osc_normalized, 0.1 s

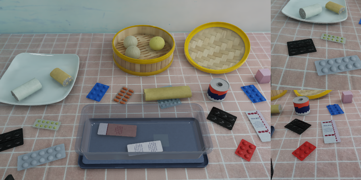R 173 -295 123, 93 5 -36, 3 -100 -5, 99. L 175 313 118, 92 6 -38, 8 -100 3, 99. Camera 19 40 526, 69 -2 -73, -2 -100 0

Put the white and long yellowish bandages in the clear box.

[-0.004, 0.006, -0.027, -0.036, 0.060, 0.023, -0.20, -0.004, 0.000, -0.023, 0.013, 0.048, -0.002, -0.19]
